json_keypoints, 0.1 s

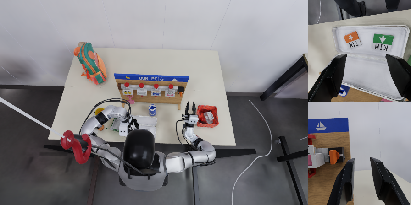R 339 -246 208, 89 -3 45, 0 -100 -5, 21. L 215 83 110, -10 -31 -95, 12 94 -32, 58. Camera -107 -45 1069, 46 1 -89, 4 -100 1
{"right": {"points": [231.7, -242.8, 154.5, 339.1, -225.3, 209.1, 339.0, -266.4, 206.9]}, "left": {"points": [226.8, 120.5, 223.3, 219.8, 119.9, 97.3, 210.7, 46.5, 122.4]}}

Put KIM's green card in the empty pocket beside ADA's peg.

{"right": {"points": [231.7, -242.7, 154.6, 339.1, -224.7, 209.2, 339.1, -266.8, 206.9]}, "left": {"points": [230.6, 109.8, 208.5, 230.0, 128.4, 83.6, 220.7, 51.9, 96.8]}}
